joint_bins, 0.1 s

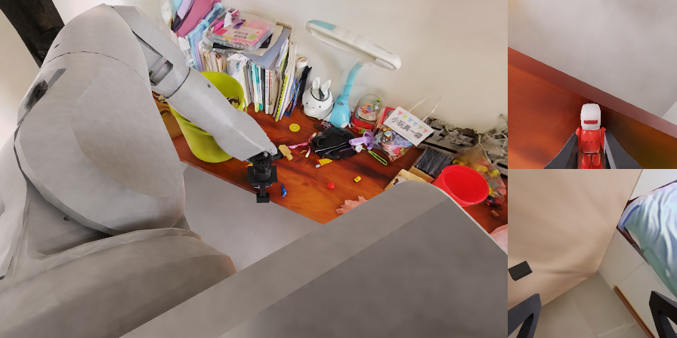R joints -6 -6 3 49 1 -1 -1, 601 -285 -113, 80 -6 -60, 2 -99 13, 89. L joints 33 77 -90 -100 -23 8 38, 292 453 15, 1 1 -100, -89 45 -1, 20. Torso joints -154. Base. Head 63 59. Camera 77 82 857, 23 46 -86, 89 -46 -1

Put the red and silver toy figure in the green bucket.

128 128 128 128 128 128 128 253 128 129 128 127 128 128 129 38 128 128 128 128 128 128
